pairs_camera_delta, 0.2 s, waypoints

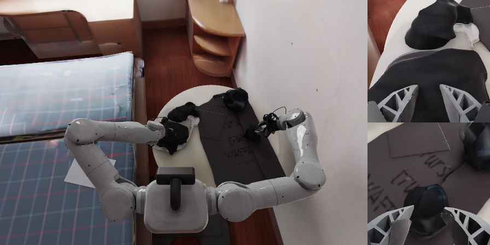R 436 35 1169, -43 17 89, 50 -77 39, 43. L -98 42 1211, 20 -3 98, 93 33 -18, 29. Camera 1200, -1 -46 -89

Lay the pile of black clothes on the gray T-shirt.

R: position x=+1 y=+0 z=+0 rotation rx=-0.1 ry=+0.0 rz=-0.2 grip=+1 | L: position x=+0 y=-2 z=-16 rotation rx=-0.7 ry=-0.3 rz=+0.4 grip=-29
